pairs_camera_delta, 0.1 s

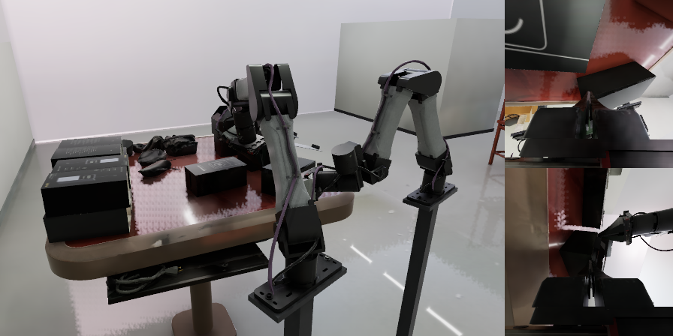R 125 30 1034, -86 3 51, -18 -96 -24, 0. L 24 -4 1103, 15 81 57, 66 -51 55, 0. Camera 469, -1 -93 -36

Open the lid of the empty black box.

R: position x=+4 y=-10 z=-2 rotation rx=+1.1 ry=+0.0 rz=-0.5 | L: position x=-5 y=-16 z=+5 rotation rx=+3.4 ry=-0.8 rz=+0.6
